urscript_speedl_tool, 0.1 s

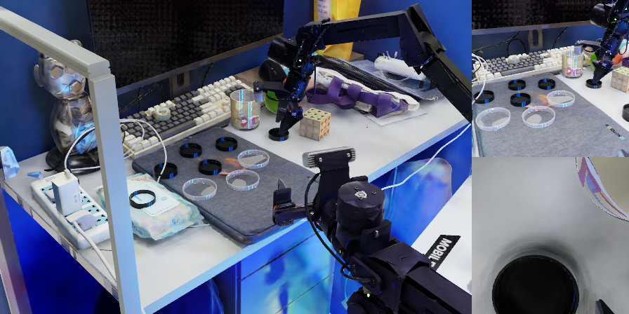R 115 691 1335, -30 95 -3, -3 3 100, 67. L 116 527 816, -30 -1 95, 95 1 30, 88. Camera 725, 0 51 86, 100 0 0

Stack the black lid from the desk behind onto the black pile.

speedl(in_tool([-0.004, 0.004, 0.039, -0.02, 0.01, 0.01]), a=5) # right
rq_move(63) # right
speedl(in_tool([0.000, 0.000, 0.000, 0.00, 0.00, 0.00]), a=5) # left
rq_move(0) # left
